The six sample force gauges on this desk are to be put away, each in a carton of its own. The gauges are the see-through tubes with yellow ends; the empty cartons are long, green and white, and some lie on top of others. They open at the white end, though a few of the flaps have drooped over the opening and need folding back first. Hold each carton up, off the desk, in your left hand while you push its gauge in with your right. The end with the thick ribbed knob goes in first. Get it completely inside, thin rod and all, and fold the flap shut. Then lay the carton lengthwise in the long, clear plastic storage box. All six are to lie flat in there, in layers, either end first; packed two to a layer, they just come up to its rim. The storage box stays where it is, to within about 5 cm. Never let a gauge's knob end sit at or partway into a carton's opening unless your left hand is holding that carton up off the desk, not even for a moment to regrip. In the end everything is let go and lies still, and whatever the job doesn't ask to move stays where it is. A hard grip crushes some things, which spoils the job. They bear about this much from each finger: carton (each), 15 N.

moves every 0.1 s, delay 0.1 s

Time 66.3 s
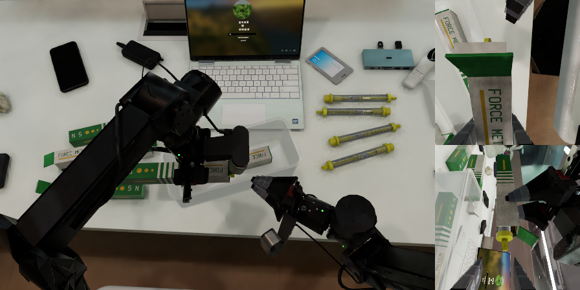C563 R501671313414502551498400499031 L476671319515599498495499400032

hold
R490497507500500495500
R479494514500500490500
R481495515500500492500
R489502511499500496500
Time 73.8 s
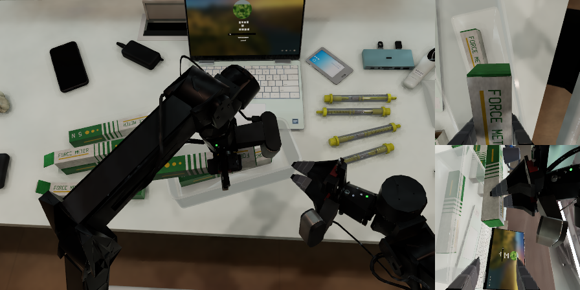C563 R523666316420517558497403524037 L491676329511599506511505401032

R531506495485503502500 L516510516503490505500
R523504496488502502500 L511508512502492505500
R518502497490501502500 L506507509501494504500
R515501497491501502500 L503505507501495504500
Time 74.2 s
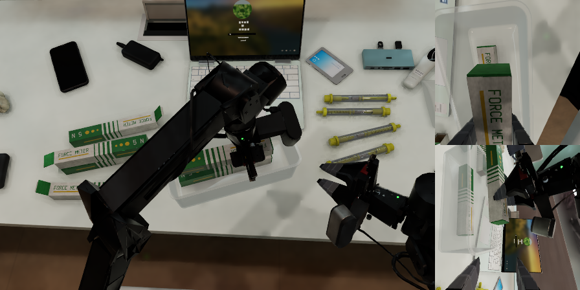C563 R532667315422522559500407536037 L498678333508599510519508402032

R513501497493501502500 L502504506501496503500
R510501498494501502500 L502504504501497503500
R508501499495500501500 L501504503501498503500
R508500498495500501500 L500504504501498503500
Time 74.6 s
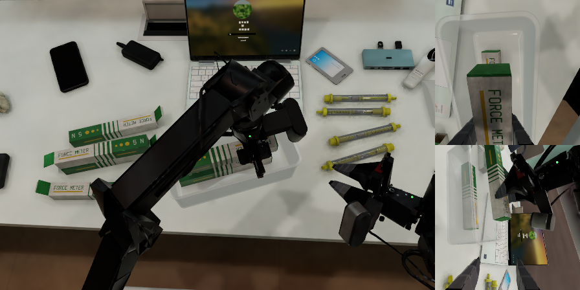C563 R537667314423525559503409542037 L500679335506599511523510403032

R507501498496500501500 L500504504501498503500
R507501498496500501500 L500504504501498503500
R506500498496500501500 L500504503500498503500
R503500498 L498503502500498503500
